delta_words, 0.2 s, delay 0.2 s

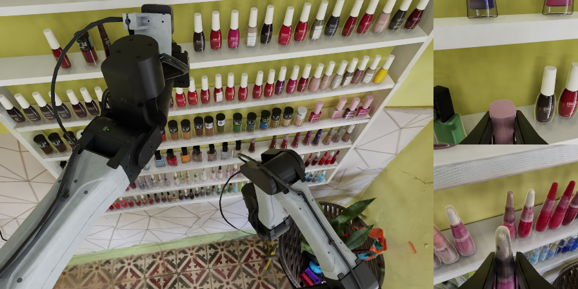R 155 874 464, 18 38 91, 98 0 -19, 16. L -95 306 443, 2 4 100, 100 1 -2, 17. Camera 677, 0 82 57, 100 0 0

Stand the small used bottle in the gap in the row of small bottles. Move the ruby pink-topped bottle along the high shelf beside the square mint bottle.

R left 2 down 9 away 15 tipaway 1 close 6 L up 1 tipaway 0 close 6
